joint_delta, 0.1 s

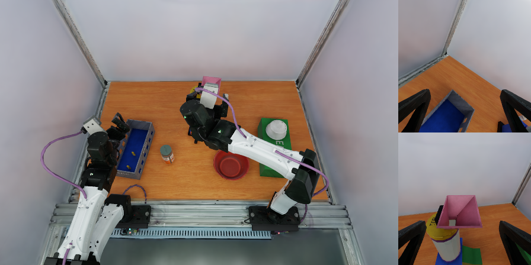R joints 59 92 86 -20 66 25, 346 -37 366, 97 -16 -19, -17 -99 -1, 92. L joints -4 34 32 -10 -19 -32, 281 340 286, 95 26 -20, 32 -83 46, 92. Camera -160 -12 966, 51 2 -86, 1 -100 -1

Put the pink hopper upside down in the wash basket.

R454532483576446465500
